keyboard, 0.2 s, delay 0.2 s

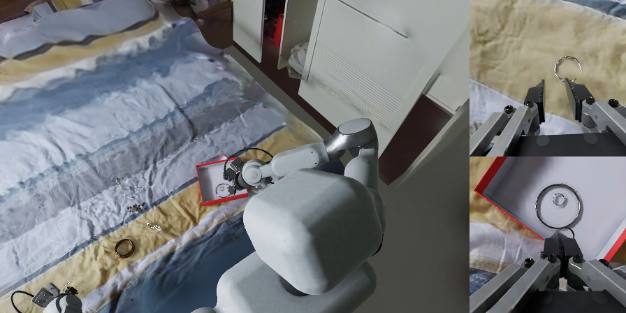R -18 1157 612, -27 93 24, 67 1 74, 2. L -619 1179 191, -45 85 28, 52 -1 85, 23. Camera 1228, 0 82 57, 100 0 0

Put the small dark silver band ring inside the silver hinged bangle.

R> a12 f11 w6 x2 L> x1
